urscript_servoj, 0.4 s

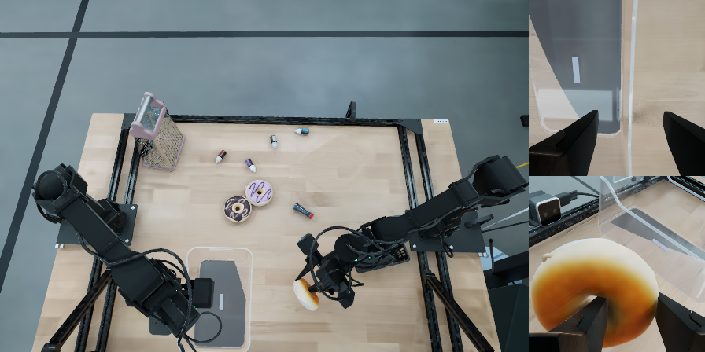R joints 24 89 38 18 -6 -20, -174 -78 116, -42 73 -54, 76 60 24, 31. L joints -42 97 81 -71 -3 48, -207 217 145, 0 -8 -100, 1 100 -8, 42. Camera -295 20 1034, 41 0 -91, 1 -100 0
servoj([0.4162, 1.5514, 0.6655, 0.3173, -0.1048, -0.3569]) # right
rq_move(157) # right
servoj([-0.7273, 1.6855, 1.4114, -1.2323, -0.0595, 0.8388]) # left
rq_move(119) # left

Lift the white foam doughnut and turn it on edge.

servoj([0.3121, 1.4872, 0.5221, 0.7054, -0.1454, -0.4503]) # right
rq_move(205) # right
rq_move(118) # left
